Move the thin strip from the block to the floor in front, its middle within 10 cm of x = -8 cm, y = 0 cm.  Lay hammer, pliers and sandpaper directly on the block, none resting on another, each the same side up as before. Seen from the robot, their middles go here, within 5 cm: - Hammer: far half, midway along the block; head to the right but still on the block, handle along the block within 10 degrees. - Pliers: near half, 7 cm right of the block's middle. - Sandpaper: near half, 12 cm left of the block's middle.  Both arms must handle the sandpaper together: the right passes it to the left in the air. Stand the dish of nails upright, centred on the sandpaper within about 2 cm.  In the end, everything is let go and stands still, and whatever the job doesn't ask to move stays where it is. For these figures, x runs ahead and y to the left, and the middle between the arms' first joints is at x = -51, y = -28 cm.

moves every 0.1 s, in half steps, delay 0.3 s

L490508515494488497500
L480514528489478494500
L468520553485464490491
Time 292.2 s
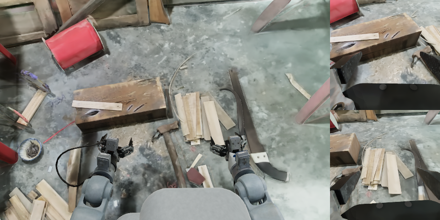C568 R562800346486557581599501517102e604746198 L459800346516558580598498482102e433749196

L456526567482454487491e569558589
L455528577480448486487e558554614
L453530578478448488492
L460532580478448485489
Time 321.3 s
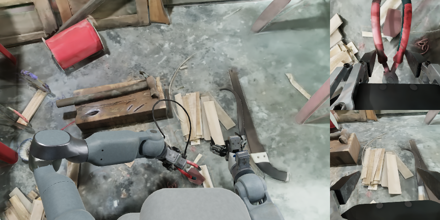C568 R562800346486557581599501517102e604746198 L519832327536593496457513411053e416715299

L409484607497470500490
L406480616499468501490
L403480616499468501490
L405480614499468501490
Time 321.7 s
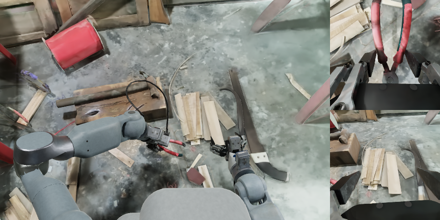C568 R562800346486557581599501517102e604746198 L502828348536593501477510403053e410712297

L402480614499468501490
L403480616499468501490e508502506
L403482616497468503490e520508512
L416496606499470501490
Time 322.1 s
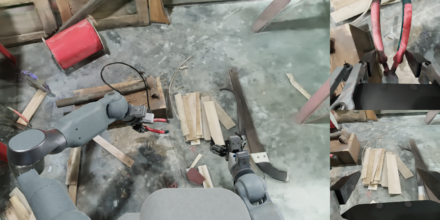C568 R562800346486557581599501517102e604746198 L486825367535593506495508400053e409710297

L419510595499472501490
L448530556499482501490
L476544524500492500490
L496550501
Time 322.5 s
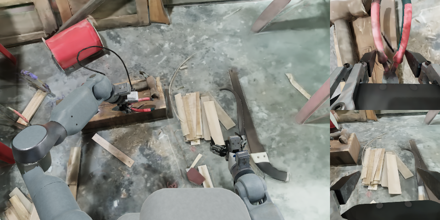C568 R562800346486557581599501517102e604746198 L468824389532594512516507402053e415712300

L496548496
L494526500
L494512500
L497504500
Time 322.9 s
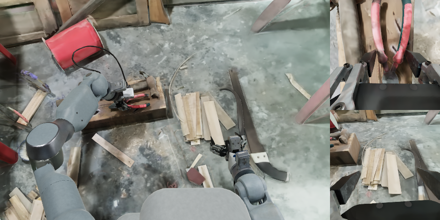C568 R562800346486557581599501517102e604746198 L467832391532594512517507402053e420715302

hold
hold
R493518484497492497500 L499502499500500500514
R485534467493486496500 L499502499500500500513
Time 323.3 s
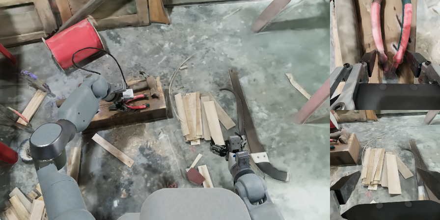C568 R562800346486557581599501517102e605745198 L466833391532594512518507402053e421716302

R475562443486476491492 L500472500500500500511
R467578432483468488492 L499442499
R466590422483464486489 L509408483501504496500
R465592417482464487493e559470524 L525392462503508489500
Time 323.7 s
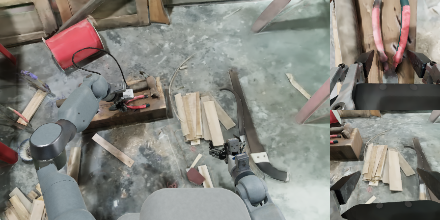C568 R558808339478562575596498529098e610742199 L467830391532594512518507402064e417713301

R463594413482462487490e553474532 L551424420506514475507
R463590416482462487493 L573462391508520465507
R465594420482464487490 L574496364506524463509
R466596424483466488494 L576498365506524463506e450528420
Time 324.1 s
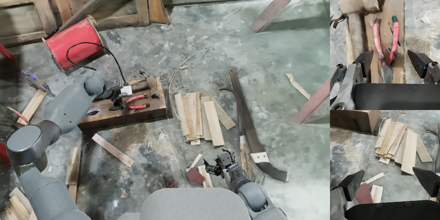C568 R552824324468572562586495551089e618738202 L471812385541590514515509401066e406709294

R474594442487474490494 L568494378505520465508e464528429
R482592456490480493500 L563496386505518468505
R489574477494490497500 L544498416503514477505
R497558491 L529500438502510484500
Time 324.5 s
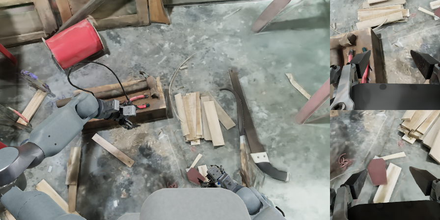C568 R546842308462580545571495570079e622738209 L486810360565576510501512401076e395711281

R499530499 L513498471502504493500
R501510499 L499504487
L494504497
L496504499
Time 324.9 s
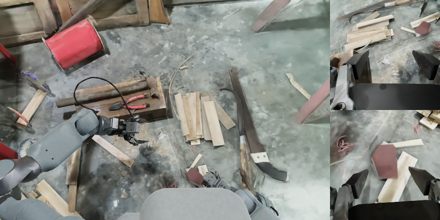C568 R544854305461582542568495573078e620741212 L493809347574566506495515401080e393714275

L496504499
L496504499
L496502499
L496502499
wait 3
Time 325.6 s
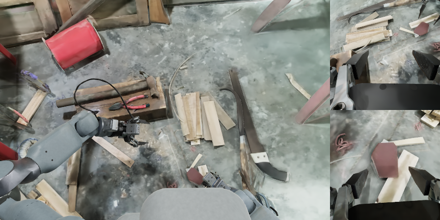C568 R544854305461582542568495573078e620742212 L493809347574567507496515401080e392714274

hold
R496506501
R493510504499502501500
R491512503
R491514503496502501500
R491516503
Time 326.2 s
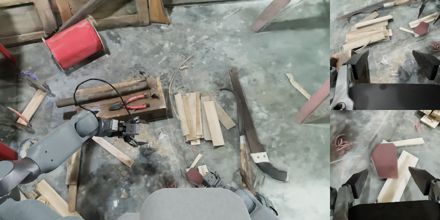C568 R544855306461582542569496573078e619743213 L493809347574567507495515401080e392714274

R494514503499504501500
R496514499
R497516497
R500514497
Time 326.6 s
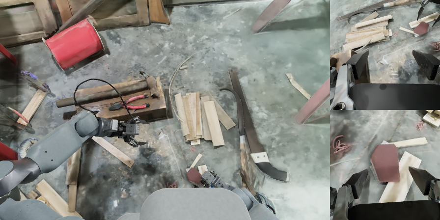C568 R542857307461582541569497572078e617744214 L493809347574567507495515401080e392714274

R501510499
R500510500
R499510499
R497510497
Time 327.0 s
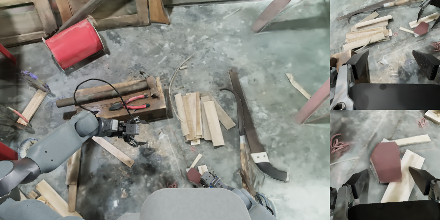C568 R542859307461582541570498571078e616745214 L493809347574567507495515401080e392714274

R499512496
R500500500
R500500500500500500500
hold
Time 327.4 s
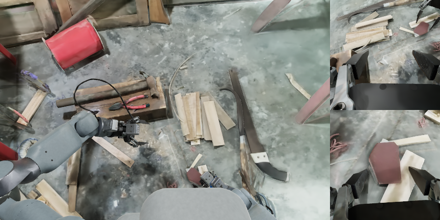C568 R542859308460581542570497571078e616746214 L493809347574567507495515401080e392714274

hold
R503500497
R501498499
R501498499500500500460
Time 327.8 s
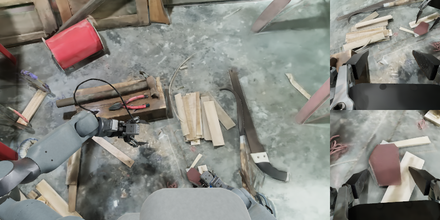C568 R542859308460581542570497571078e616746214 L493809347574567507495515401080e392714274

R500500497500500500460
R501502496500500500460
R501504496499500499460
R501502496499500499460
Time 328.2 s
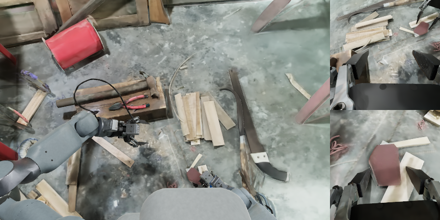C568 R542859308460581543570497571054e616745214 L493809347574567507495515401080e392714274

R501502496500500500460
R500484497
R501466499
R500446503
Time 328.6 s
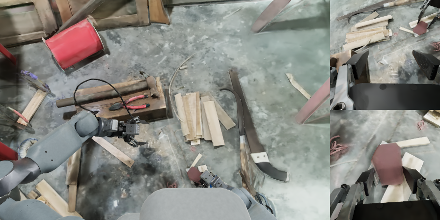C568 R542859308460581542570497572054e616745214 L493809347574567507495515401080e392714274

R498436507
R497458506
R497480506
R499496501
